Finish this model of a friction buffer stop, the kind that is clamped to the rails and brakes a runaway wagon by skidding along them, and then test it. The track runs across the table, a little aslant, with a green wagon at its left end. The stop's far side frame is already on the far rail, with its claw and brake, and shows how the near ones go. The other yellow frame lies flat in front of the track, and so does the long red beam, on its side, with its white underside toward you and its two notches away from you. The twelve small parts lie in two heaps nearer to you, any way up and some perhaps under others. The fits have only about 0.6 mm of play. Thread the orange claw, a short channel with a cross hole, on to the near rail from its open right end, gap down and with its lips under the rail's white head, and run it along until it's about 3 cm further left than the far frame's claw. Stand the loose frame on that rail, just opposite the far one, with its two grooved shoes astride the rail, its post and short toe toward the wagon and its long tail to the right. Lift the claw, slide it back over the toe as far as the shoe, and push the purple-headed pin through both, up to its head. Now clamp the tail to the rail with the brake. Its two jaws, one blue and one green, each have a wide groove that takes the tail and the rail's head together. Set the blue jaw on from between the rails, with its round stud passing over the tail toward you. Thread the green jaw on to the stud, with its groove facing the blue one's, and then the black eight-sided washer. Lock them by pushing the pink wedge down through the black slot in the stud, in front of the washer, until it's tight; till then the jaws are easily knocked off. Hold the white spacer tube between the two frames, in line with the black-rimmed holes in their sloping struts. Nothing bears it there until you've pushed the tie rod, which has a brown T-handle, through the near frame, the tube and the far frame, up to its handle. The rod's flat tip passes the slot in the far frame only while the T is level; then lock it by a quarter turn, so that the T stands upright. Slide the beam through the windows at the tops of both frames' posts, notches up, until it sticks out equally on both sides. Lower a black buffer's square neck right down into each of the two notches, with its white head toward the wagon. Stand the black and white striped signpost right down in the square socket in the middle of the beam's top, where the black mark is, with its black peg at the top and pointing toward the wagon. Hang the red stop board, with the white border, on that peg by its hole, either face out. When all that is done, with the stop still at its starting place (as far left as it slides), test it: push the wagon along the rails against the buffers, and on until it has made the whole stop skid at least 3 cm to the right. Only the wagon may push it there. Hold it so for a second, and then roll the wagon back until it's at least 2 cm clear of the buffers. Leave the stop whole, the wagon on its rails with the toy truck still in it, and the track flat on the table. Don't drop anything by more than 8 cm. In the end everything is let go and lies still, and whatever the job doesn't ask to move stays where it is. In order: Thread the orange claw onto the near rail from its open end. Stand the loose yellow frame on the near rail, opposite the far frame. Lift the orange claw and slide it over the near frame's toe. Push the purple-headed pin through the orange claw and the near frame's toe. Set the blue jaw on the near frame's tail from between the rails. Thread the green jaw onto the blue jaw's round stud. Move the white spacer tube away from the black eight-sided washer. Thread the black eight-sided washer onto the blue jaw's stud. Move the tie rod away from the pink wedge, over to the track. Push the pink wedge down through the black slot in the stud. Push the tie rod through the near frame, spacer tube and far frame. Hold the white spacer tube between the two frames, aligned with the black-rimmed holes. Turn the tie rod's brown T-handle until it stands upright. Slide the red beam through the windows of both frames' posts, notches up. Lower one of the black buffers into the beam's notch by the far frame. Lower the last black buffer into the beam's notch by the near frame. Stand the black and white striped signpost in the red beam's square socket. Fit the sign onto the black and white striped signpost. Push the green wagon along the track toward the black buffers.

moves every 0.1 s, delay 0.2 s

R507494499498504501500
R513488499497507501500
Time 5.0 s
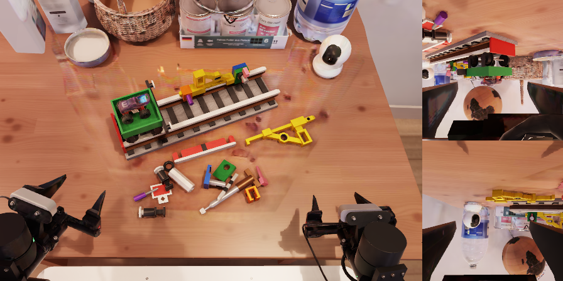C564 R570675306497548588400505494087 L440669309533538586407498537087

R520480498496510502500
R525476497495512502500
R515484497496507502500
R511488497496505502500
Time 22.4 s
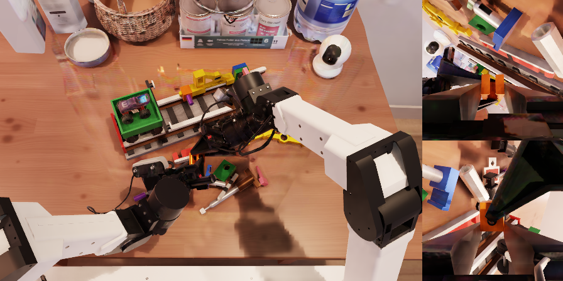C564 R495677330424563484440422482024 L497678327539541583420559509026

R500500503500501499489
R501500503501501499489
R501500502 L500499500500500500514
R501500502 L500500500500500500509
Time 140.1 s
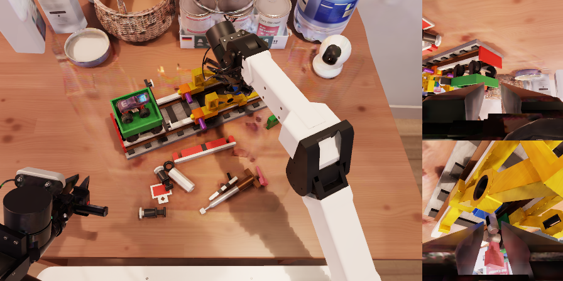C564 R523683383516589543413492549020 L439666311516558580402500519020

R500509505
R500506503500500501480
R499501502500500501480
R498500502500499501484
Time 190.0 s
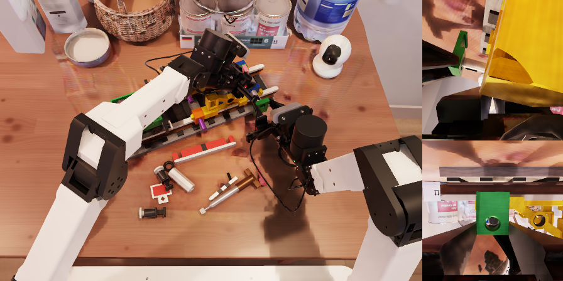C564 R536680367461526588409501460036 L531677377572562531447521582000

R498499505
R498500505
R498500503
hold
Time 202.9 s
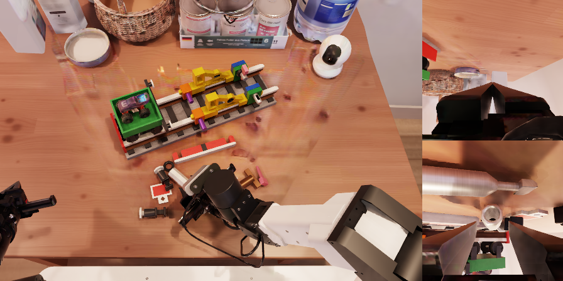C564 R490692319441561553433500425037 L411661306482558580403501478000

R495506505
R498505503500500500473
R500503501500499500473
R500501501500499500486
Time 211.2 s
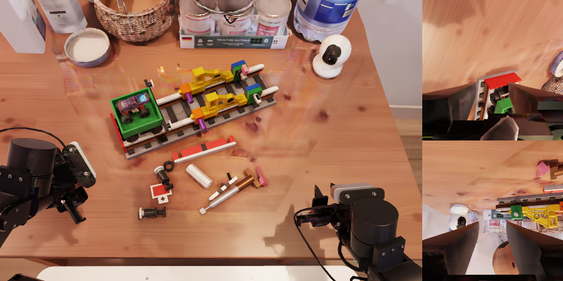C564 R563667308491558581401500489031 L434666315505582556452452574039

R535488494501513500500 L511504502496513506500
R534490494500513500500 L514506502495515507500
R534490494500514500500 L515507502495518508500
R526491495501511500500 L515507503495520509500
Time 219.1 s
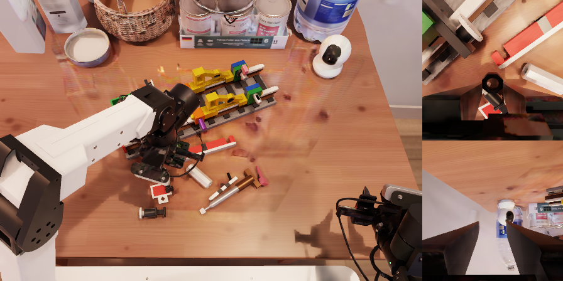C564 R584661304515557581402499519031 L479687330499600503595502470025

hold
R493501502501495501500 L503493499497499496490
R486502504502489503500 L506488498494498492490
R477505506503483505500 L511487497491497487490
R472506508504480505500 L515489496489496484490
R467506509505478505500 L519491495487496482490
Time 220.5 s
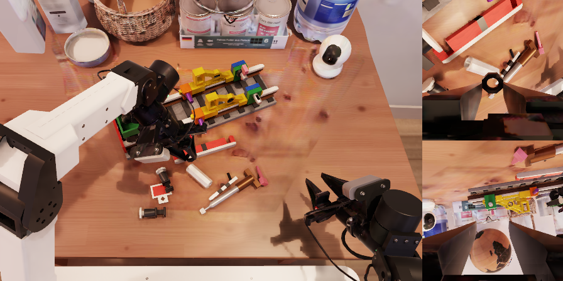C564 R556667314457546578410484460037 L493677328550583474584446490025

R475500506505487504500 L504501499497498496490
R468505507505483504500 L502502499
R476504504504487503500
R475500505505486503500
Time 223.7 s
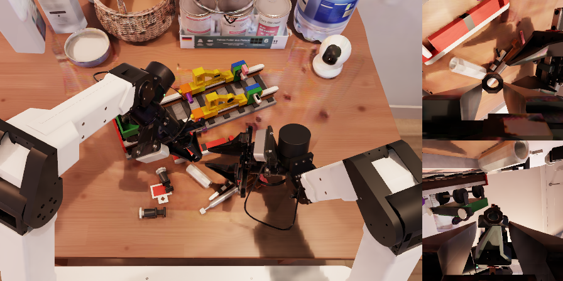C564 R502676328402516515483485403037 L496677328559575471578437496025

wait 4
R495502500497502500500
R489503501493504499500
R488502502495503500500
R489500504
R491500504
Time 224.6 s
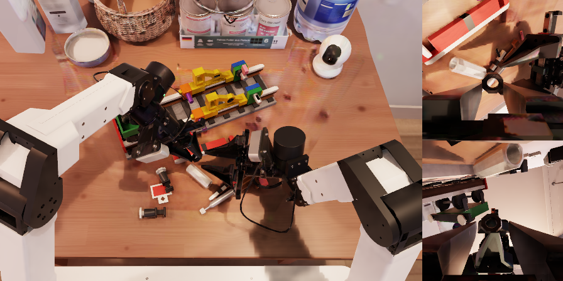C564 R499678328403517516481480404037 L496677328559575471578437496025

R491499503
R494498502501501500475
R497497502501501500475
R499497502501500501487
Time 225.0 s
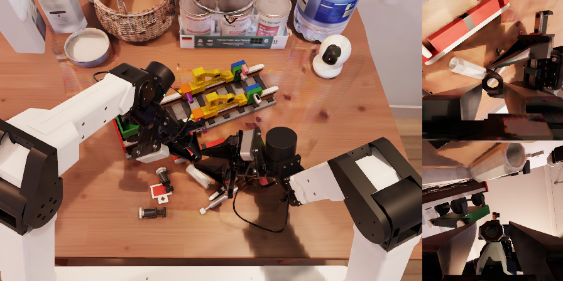C564 R496679329403518517480478405032 L496677328559575471578437497025

R499497502501500501489
R499496501501500501489
R499497501501500501489
R499497501 L500500501500500500514
R499497501 L500500501500500500509
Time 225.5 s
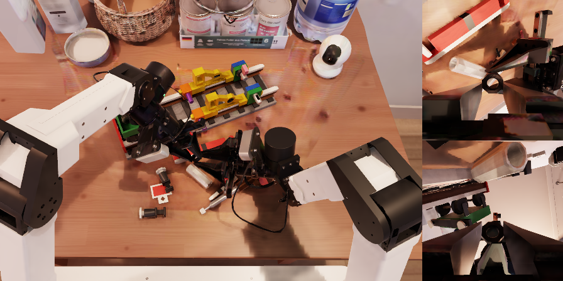C564 R496679329403518517479478405025 L496677328559575471578437497025

R500498501 L500500500500500500505
hold
hold
hold
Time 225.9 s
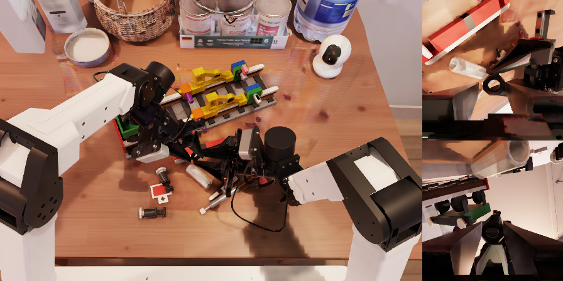C564 R495678329403517517479479405025 L496677328559575471578437497034

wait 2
L496495501
L493492502
L492491502
L493491501
L494492501
L495492501
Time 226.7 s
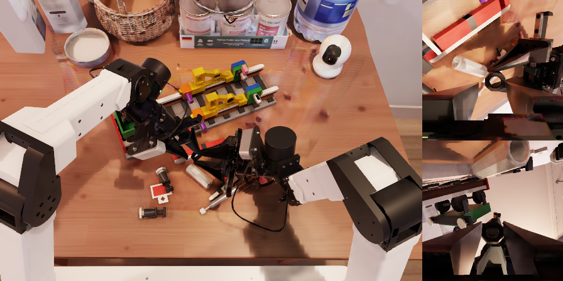C564 R496678329403517517479479405025 L494675329559575471578437498034

L495492501
L495493501
L496495501
L497497500
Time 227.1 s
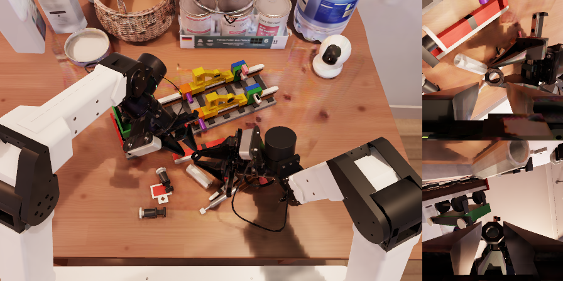C564 R496678329403517517479479405025 L492672330559575471578437497034

L499498499
hold
hold
hold
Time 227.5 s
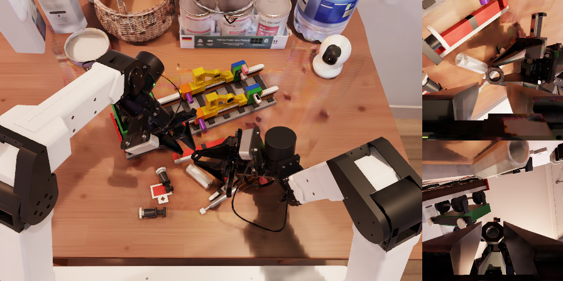C564 R496678329403517517479479405025 L491672330559575471578437497034

hold
R504496503497501499490 L495495500499498501500
R509493506493502497490 L489492501499495502500
R515493511488504496490 L485493500498488504500
R520496514484505495490 L483496498496483507500
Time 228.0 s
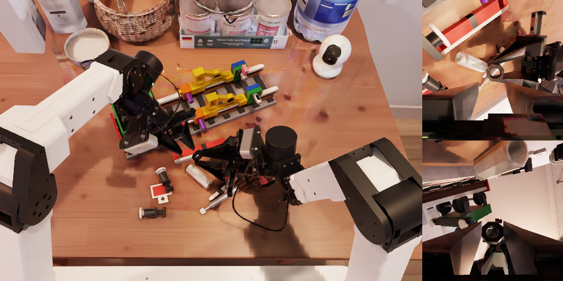C564 R497678330403519518478476405025 L490670330560575471578437498034

R524500516481506495490 L483498499495480507500
R525501516480506495490 L483499500495478507500
R527503517480506496490 L482499500496477507500
R528503517480506497490 L482499499496478506500
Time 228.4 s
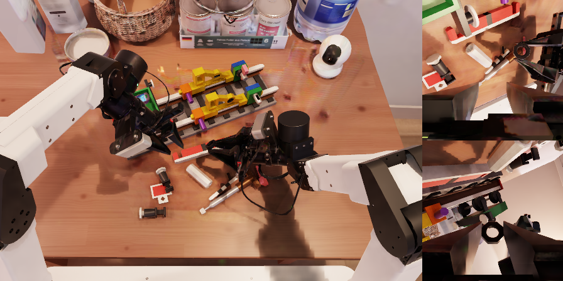C564 R505677335406528520470460413025 L484668329560578480580443517034

R528503518480505498490 L482499499496478505500
R527504518480505498490 L482500499496477505500
R527505517480505499490 L481500498496477504500
R527504517480506499490 L481500498497477503500
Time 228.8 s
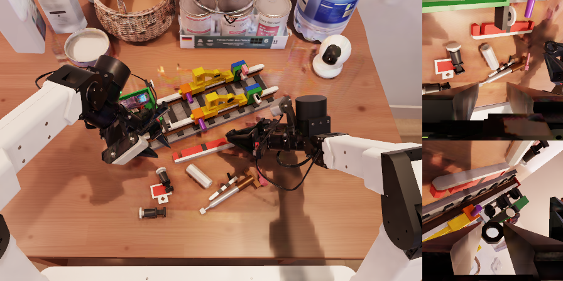C564 R516678343409536520461441429025 L477666327558581492576450541034

R526504517480506500490 L481500498497477503500
R525504518481506500490 L481499499497477503500
R523504518481506501490 L481499498497477502500
R521503518481506502490 L481499498498477501500
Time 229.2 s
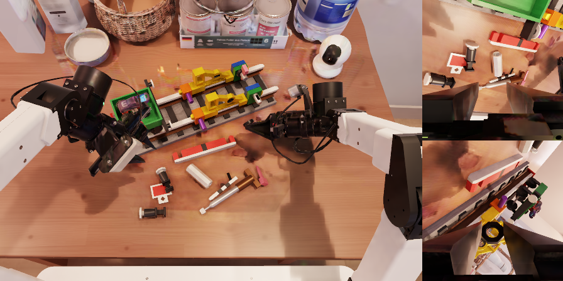C564 R527680351411542518455426450025 L470666325555584504564455563034

R515502519481506503490 L481499498498477500500
R511502520481506503490 L481499498498477500500
R503501516488503502490 L481499498498477500500
R498501512493501502490 L481499498499477499500
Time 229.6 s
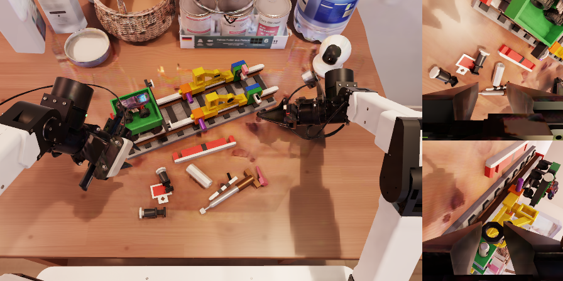C564 R535682359412544516453416472025 L463665322551585516544459580034

R496499507497500501490 L480499498499477498500
R497499502 L481498498500477498500
R498498500 L481498498500477498500
R498498500 L481498498500477497500
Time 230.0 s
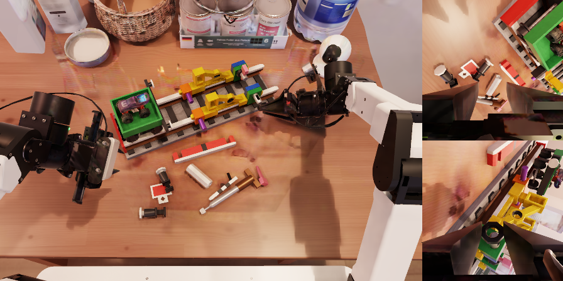C564 R536683363411544515454414480025 L455665320546585527519461590034

R498499500 L480498498500477497500
R498499500 L480497498501477497500
L481497498501477496500
L481498498501478495500
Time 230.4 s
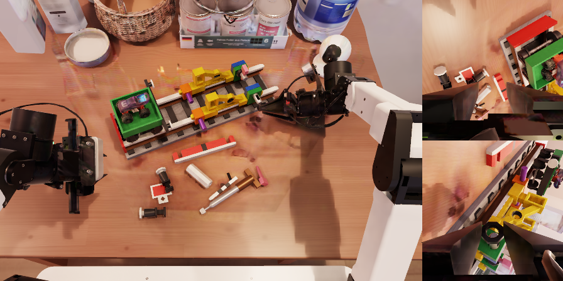C564 R535683363411544514454413480025 L448664317539584537492463592034

L481498498502478495500
L481497498503478495500
L481496499503477495500
L481497499503477494500
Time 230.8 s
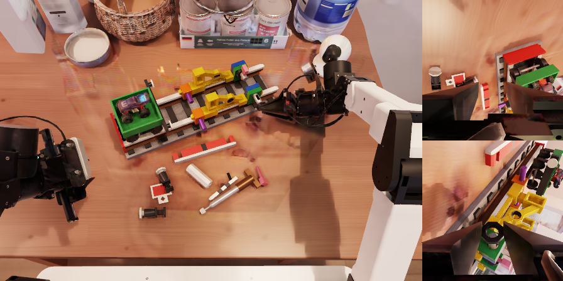C564 R535682363411544514454413480025 L441664315532582547466464587034

L480497499504478494500
L481496498504478493500
L481495499505478493500
L481496499505478493500
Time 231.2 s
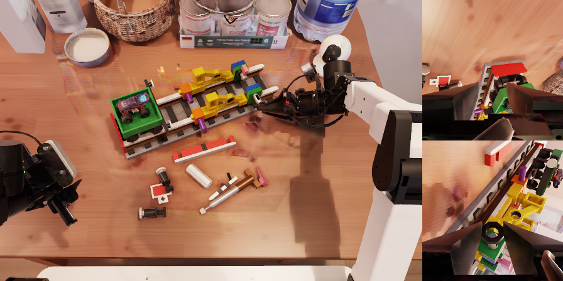C564 R535682363411544514454413480025 L434664312523579556441466573034

L481496499505479493500
L482496499506479493500
L482495498506479493500
L481495499507479492500
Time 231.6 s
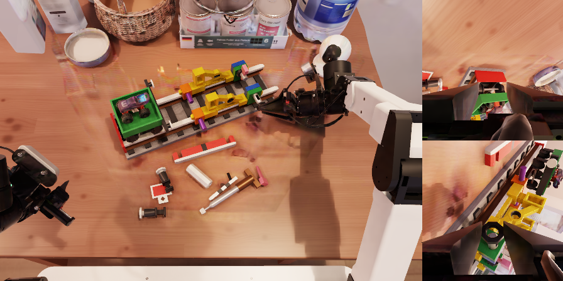C564 R535682363411544514454413480025 L428663310515576564421470553034

L482495499507479492500
L483495499507479492500
L483495499508479492500
L482495499509479492500
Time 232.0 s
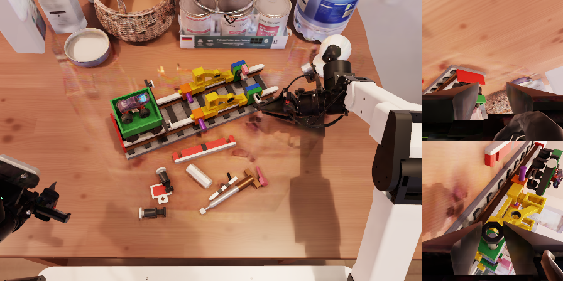C564 R535682363411544514454413480025 L422663308505571570407477530034

L483494499509480492500
L485493500509482492500
L489494502507487495500
L490494502508487495500
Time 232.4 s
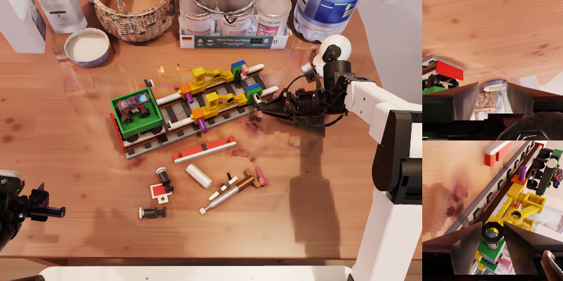C564 R535682363411544514454413480025 L417663306495566575401487505034

L490494501509485495500
L491494501508487495500
L490494502507489496500
L489494502507490497500
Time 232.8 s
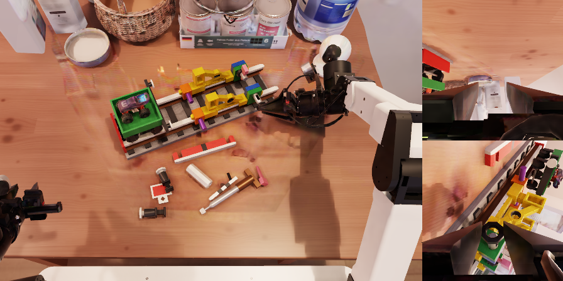C564 R535682363411544514454413480025 L414663306488562577401495489034

L491494502506493498500
L494494502504496500500
L496494503504498501500
L497494503503498501500
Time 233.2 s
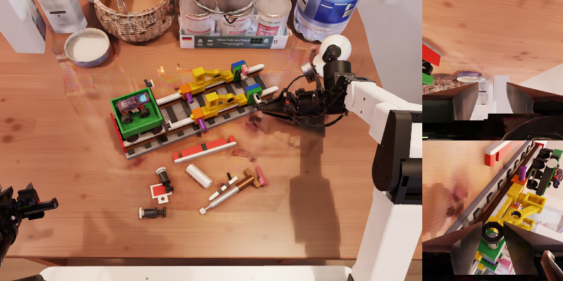C564 R535682363411544514454413480025 L412663305484560578402500479034

L498494503503499501500
L497495503503499502500
L497495503503499502500
L498497502
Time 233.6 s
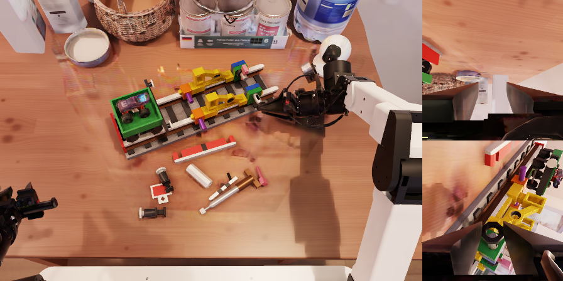C564 R535682363411544514454413480025 L412662305483560579402501479034

hold
hold
hold
R499499503
